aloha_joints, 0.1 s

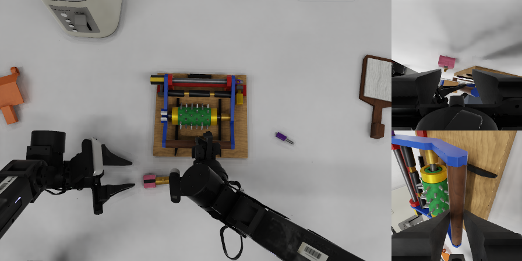R joints 57 95 50 -1 28 -52, 299 -3 57, 73 26 -63, -66 0 -75, 19. L joints 0 88 35 -29 56 68, 231 159 31, 8 -82 -56, 96 22 -18, 49. Camera 160 5 759, 24 0 -97, 2 -100 0
[0.000, 1.530, 0.618, -0.514, 0.976, 1.182, 0.55, 0.989, 1.662, 0.876, -0.010, 0.496, -0.907, 0.22]

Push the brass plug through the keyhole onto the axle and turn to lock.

[0.007, 1.517, 0.589, -0.504, 1.021, 1.293, 0.57, 0.989, 1.662, 0.876, -0.010, 0.497, -0.907, 0.00]
